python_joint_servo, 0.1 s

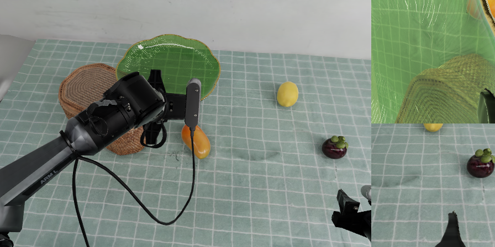R joints -23 33 -26 34 39 -42, 218 -309 194, 82 2 -57, 2 -100 1, 56. L joints -41 93 -89 24 64 43, 362 98 235, 56 1 -83, -83 -2 -56, 6. Camera -14 3 739, 56 6 -82, 10 -99 0
right.servo_j([-0.395, 0.585, -0.457, 0.586, 0.672, -0.725])
right.gripper.move(0.056)
left.servo_j([-0.715, 1.625, -1.559, 0.418, 1.125, 0.756])
left.gripper.move(0.006)

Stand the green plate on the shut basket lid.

right.gripper.move(0.057)
left.servo_j([-0.625, 1.521, -1.433, 0.383, 1.071, 0.832])
left.gripper.move(0.000)
